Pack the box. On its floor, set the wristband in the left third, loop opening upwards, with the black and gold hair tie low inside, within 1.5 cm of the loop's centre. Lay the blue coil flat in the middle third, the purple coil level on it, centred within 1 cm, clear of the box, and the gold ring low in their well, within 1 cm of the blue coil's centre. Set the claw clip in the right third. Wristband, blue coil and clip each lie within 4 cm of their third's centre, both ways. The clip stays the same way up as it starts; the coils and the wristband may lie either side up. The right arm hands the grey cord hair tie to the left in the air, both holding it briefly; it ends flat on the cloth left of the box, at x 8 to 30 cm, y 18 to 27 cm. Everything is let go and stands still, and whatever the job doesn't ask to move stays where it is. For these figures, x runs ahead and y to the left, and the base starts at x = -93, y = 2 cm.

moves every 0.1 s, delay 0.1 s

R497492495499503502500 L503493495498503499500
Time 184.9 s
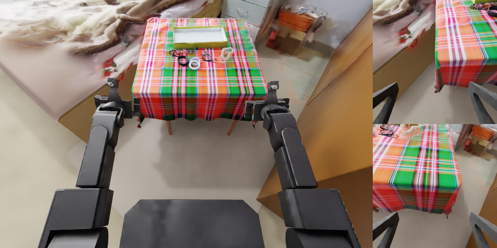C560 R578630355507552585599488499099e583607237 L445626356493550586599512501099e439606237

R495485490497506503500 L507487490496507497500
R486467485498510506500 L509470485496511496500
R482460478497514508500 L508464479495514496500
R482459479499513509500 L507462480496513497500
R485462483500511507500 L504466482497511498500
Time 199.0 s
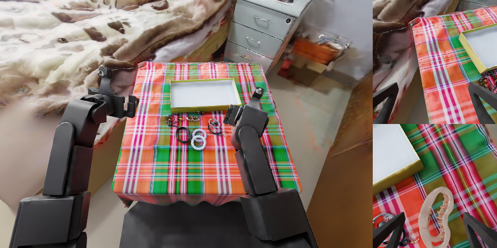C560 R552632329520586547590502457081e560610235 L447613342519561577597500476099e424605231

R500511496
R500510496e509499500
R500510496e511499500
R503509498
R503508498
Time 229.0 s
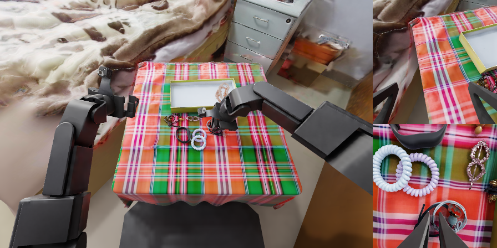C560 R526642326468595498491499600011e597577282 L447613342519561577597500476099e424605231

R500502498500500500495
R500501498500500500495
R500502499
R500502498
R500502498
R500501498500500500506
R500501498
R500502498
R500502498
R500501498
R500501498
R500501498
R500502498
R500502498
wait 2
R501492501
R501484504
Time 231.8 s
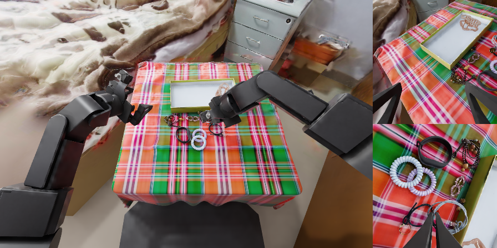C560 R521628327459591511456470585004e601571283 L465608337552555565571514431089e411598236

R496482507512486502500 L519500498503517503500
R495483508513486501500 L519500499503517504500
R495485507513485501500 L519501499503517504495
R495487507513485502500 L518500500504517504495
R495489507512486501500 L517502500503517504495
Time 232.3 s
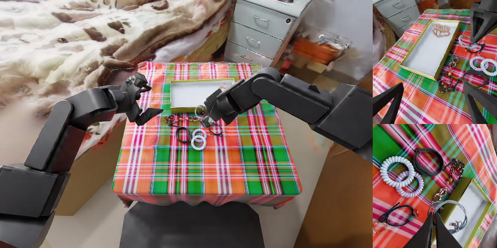C560 R515622329450585517438452562004e602565288 L477606334570553549544523413083e407593246

R495491507512486501500 L518503500503517504500
R493491507512486502500 L518504502503516504500
R495492508511487501500 L519504501503517504500
R502494506507493499500 L512504503501509502500
R502494507507494500500 L512503503501508501495
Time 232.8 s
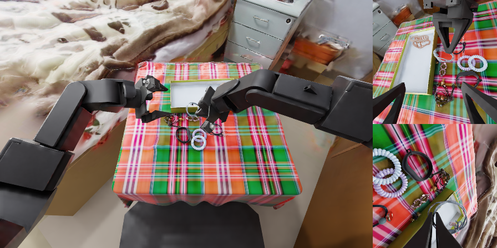C560 R508620330442579519429439535004e602559292 L486606333578555530514532406079e407588258

R498494507508492501500 L516505499502511501495
R500495508507492500500 L517504502502510502500
R503495508505496500500 L512499504501506501500
R503496508504498499500 L509503502500505500500
R502497508505497500500 L509505502500506500500
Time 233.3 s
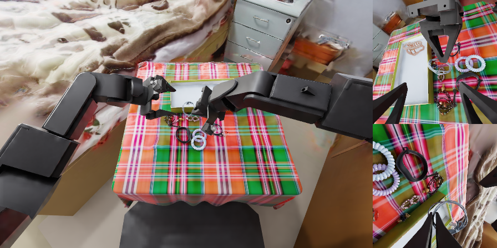C560 R505619331438576519427435519004e601557294 L491607332581556520499535407074e408586265

R501496508505496500500 L511505502500506501500
R502496509505496500500 L511503503501505501500
R501495510505496500500 L511503502501506501500
R502496509504497499500 L510504501501506501500e501490515
R503497509503499499500 L508501502500503500500e500492511
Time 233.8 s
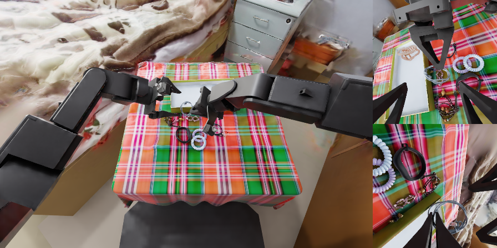C560 R504619331435573519427433509004e601556294 L495609332582556513489537408074e410584269

R503496508 L501502502
R502496507 L497503503
R502495506 L497503503
R502496506 L497503503
R502495506 L498502502
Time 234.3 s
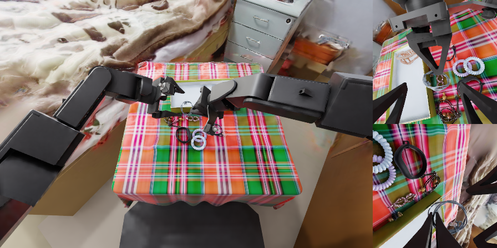C560 R504619332435573519426433508004e600556295 L497609332582556511487538408074e410582271

R502495506 L498502502
R502495506 L498502502
R502495506 L498502502
R502495506 L498502502
R502496505 L498502502
R502499503 L498502502
R502500502 L498502502
R502500501 L498501502
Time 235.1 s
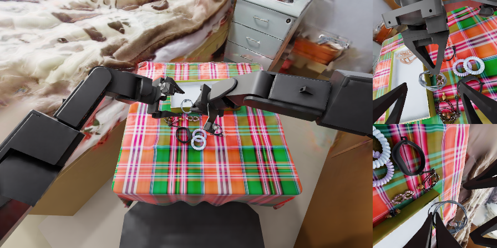C560 R504618333435573520426433507004e600555295 L496610332582556511487537408074e410582271

L499500502
L499500502
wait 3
L505506503
L509511504
L510511502
L515507500
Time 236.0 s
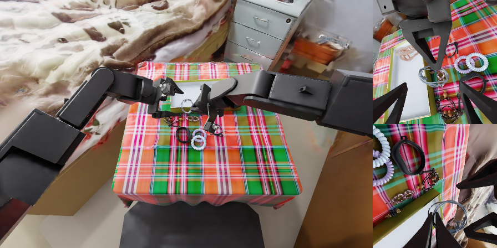C560 R504618333435573520426433507004e600555295 L496612334581557512488537408074e410582272

L515504500
L515504500
L513503500
L513503499
L512503500
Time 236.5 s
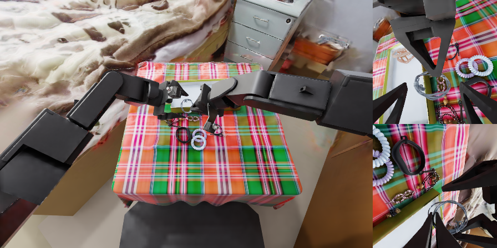C560 R504618333435573520426433507004e600555295 L500615334581557512487537408074e413583273

L513503500
L512502500
L509500499
L507499499
L506499499
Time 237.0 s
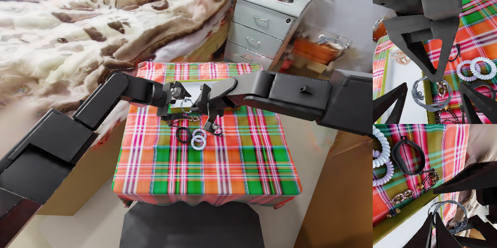C560 R504618333435573520426433507004e600555295 L502617334581557512487537408074e415584274

L506499499
L506499499
L506499499
L505498499
L503499499
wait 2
L501499500500500500495
L501499500500500500495
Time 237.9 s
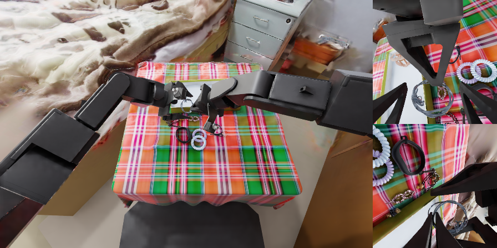C560 R504618333435573520426433507004e600555295 L504617334582557511487537408073e416584274

L501499500500500500492
L501499500500500500492
L501499500500500499492
L501498500500500499492
L501499499500500500492
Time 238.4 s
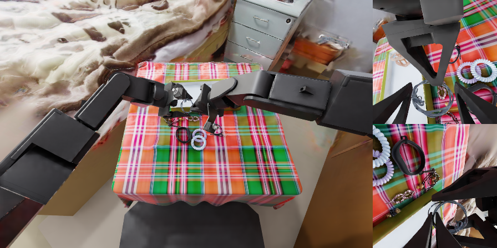C560 R504618333435573520426433507004e600555295 L504617334581557511487537408057e416584274

L501499500500500500492
L501499500500500499492
L501498500500500499492
L501499499500500500492
L501499499500500500495
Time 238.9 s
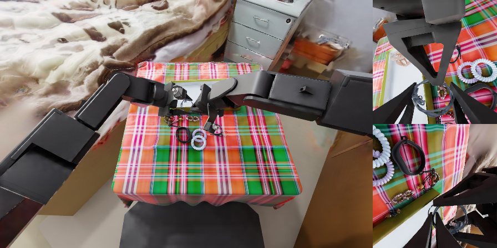C560 R504618333435573520426433507004e600555295 L504617334581557512487537408046e416584274

L501499499500500499495
L501499499500500499506
hold
hold
hold
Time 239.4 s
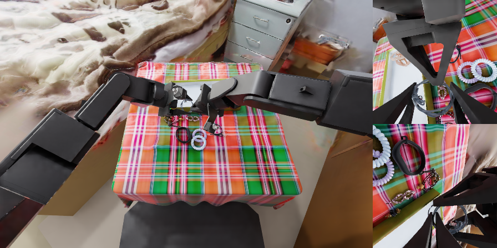C560 R504618333435573520426433507004e600555295 L504617334581557512487537408046e416584274

R500500500500500500514
R500500500500500500514
R500500501500500500510
hold
hold
hold
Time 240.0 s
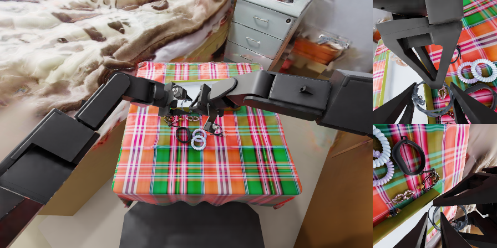C560 R504618333435573520426433507017e601554295 L504617334581557512487537408046e416584274

hold
R507493498
R513487496
R520484495496505500505
R524486494492510500505
R523487495491514501508 L493500505499498500500
R523491493490515501506 L486501510497495500500
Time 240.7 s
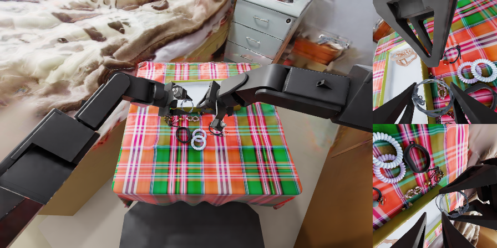C560 R512613332438576520426435520022e606552293 L504617334581557512487537408046e416584274

R522496492490514500509 L474504517494491499500
R521502489489513500507 L464510522492488500500
R515501492492509501500 L463512520493489501500
R516500493493509501506 L462513520493489501500
R518501493492511500506 L461512521493488501500
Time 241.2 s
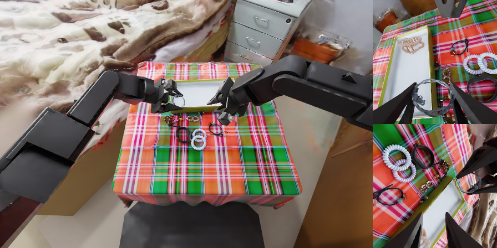C560 R520610330443579520434440546032e612552287 L495618341581556517500529404046e414584273

R519502492492511500500 L459511523493487501500
R518502492492511500506 L458510524493487500500
R519502493492511500506 L458511525492487500500
R519502493492510500500 L459511523492487501500
R521504493491511499507 L458514524493486501500
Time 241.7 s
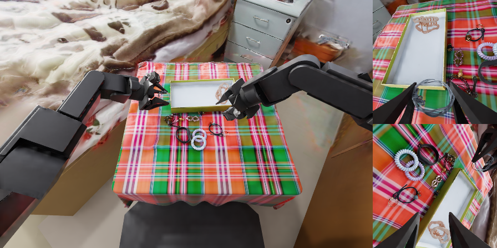C560 R528609327446582520444448565041e616554282 L481622349579557524518517403046e411582273

R521504494491512499506e509509484 L458515523493486500500
R521504495491511500500e509509484 L459516521492487500500
R521505495491512500506 L462520519492487500500
R524505496491513499506 L464525519492486500500
R522505495491512499500 L468526514492488500500
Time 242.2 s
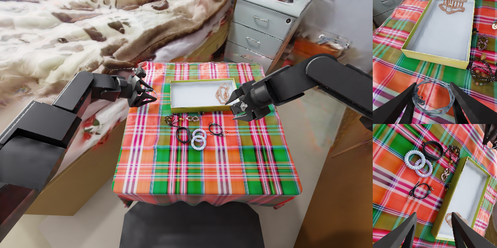C560 R535609325450585516458459581049e620556277 L467630359574559533536506407046e411579276

R525506494490514498507 L479529508494492500500
R528505493488516499506 L490531505496494500500
R532506493487516499509 L498522500496497501500
R533507493487517498506 L498512497496499501500
R521507495493511498500 L496502500
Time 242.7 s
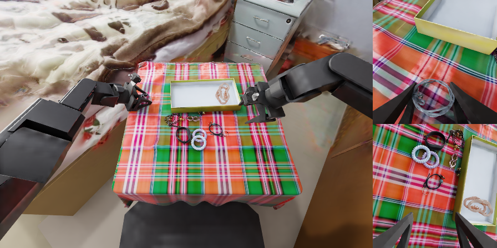C560 R545608322453588511480477595059e625554272 L460640362570561537546500411046e413578280

R519508493493508498507 L495502501
R517508490491510499506 L496501501
R521508492491510498500 L496501501
R517508492494506498500 L496501501
R512508494495505498506 L496501501
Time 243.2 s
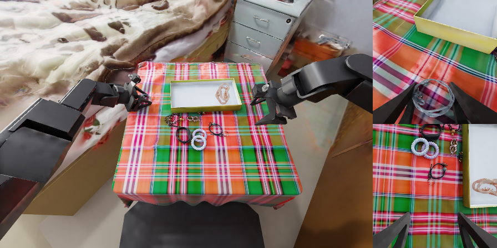C560 R552608321455589509495488599066e629551269 L460641362570561537546500411046e413578280

R511507493494505499506 L496501501
R513507492494506499500 L496501501
R515506494495507498500 L496501501
R514507492495505498500 L497501501
R512507491494505499500 L498501500
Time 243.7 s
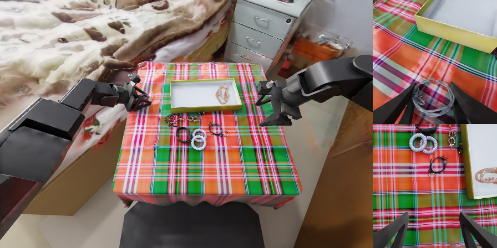C560 R556608321456590507504494600071e630549267 L460641362570561537547499412046e413577280

R510507492495504499500
R508508494497502499500
R506507494
R505507494
R505507494
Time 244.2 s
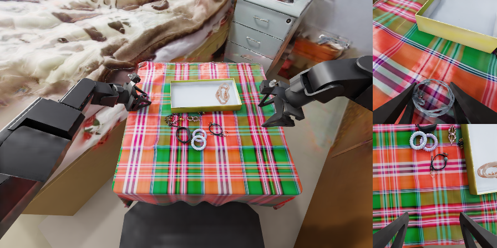C560 R558608320457590506507497600071e631548266 L460641362570561537547499412046e413577280

R504507494
R504507494
R504507494
R504506494
R505506494
R504505496
R504504497
R503504496
R503504496
R503504496
R503503496
R503503497
R503502497
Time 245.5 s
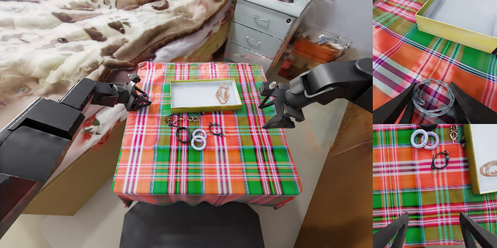C560 R558609319457590505508499600071e631549266 L460641362570561537547499412046e413577280

R502502498
R502502498
R502502498
R502502498
R502502498
R502502498
R501501499
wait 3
L500500500500500500522
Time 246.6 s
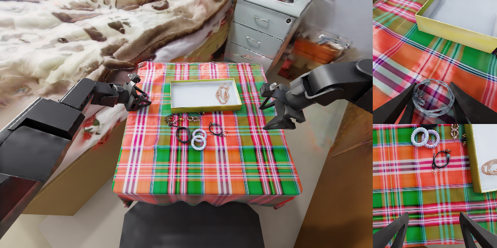C560 R559610319457590504508499600071e631549266 L460641362570561537547499412046e413577280

L500500500500500500522
L500500500500500500514
hold
hold
hold
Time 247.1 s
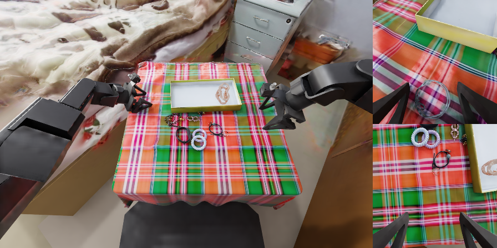C560 R559610319457590504508499600071e631549266 L460641362570561537547499412067e413577280

hold
L497491503
L496482505
L499465505501502504500
L501449506502504507500
L520444501503507510495
L533453493500509513495
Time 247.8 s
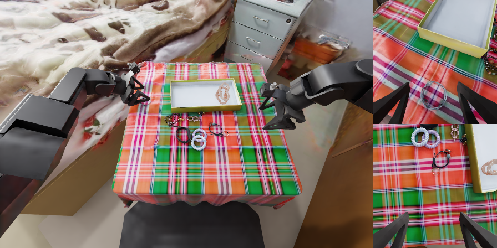C560 R559610319457590504508499600071e631549266 L459629362564571531544499410066e412578279

L546467489500510510492
L550479490501509508492
L544486489500508508494
L528491491501506504500
L529493492500505504495
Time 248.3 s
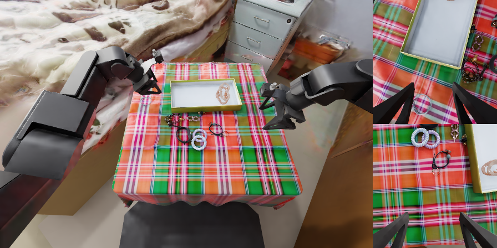C560 R559610319457590504508499600071e631549266 L475618358552583521533503406053e420581281

L531496490498505508495
L546493487499508508500
L536492492501507504500
L532491494501506504495
L529493493499505508495
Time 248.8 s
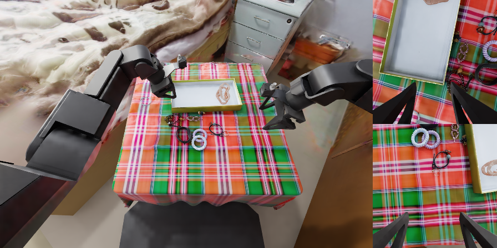C560 R559610319457590504508499600071e631549266 L488619352542590513526502403047e428583284

L543491491499508508500e519489519
L536490494501507503500e509486517
L526493496502506506495
L527498493500505509495
L541499488498508509500
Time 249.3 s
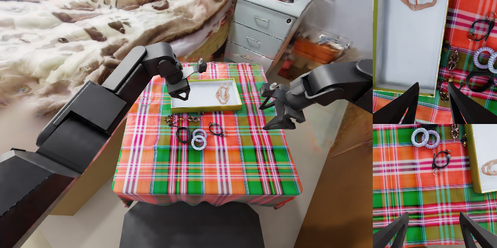C560 R559610319457590504508499600071e631549266 L499619349531595507520501402041e433579289

L534497493499506504500e516483519
L521506497499503504495e507480518
L502516501500503510495
L506520498498502508500
L513516495498502506500
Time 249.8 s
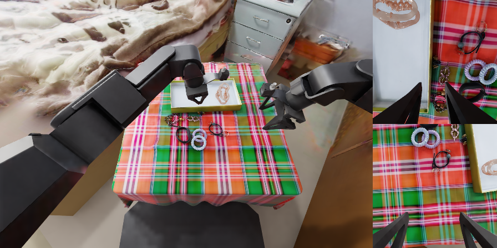C560 R559610319457590504508499600071e631549266 L512621345521598503511501401032e442574296

L513506497499502502500e509487511
L506505501e501485511
L494507506502501503500
L490511505
L492512502
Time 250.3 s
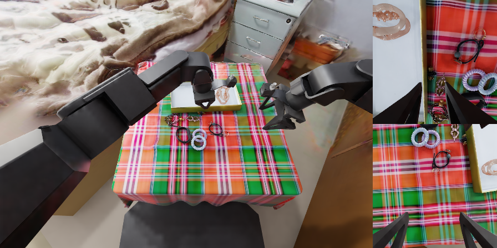C560 R559610319457590504508499600071e631549266 L517626344518598501508500400032e446570299

L494511501
L495510501e499494504
L496510501e499492505
L493507503
L492501506
